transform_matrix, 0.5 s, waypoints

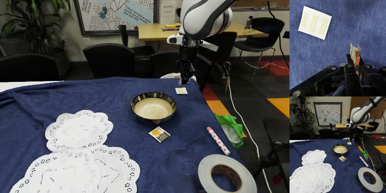R 544 -326 115, 0 0 -100, -61 79 0, 10. Camera 502 354 479, 27 -78 -56, -95 -32 -2
matrix: -0.790 -0.613 0.002 0.544 -0.613 0.790 0.004 -0.326 -0.004 0.002 -1.000 0.115; gripper: 0.010

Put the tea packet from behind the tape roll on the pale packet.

matrix: -0.780 -0.625 -0.007 0.564 -0.625 0.780 0.001 -0.406 0.005 0.005 -1.000 0.044; gripper: 0.000
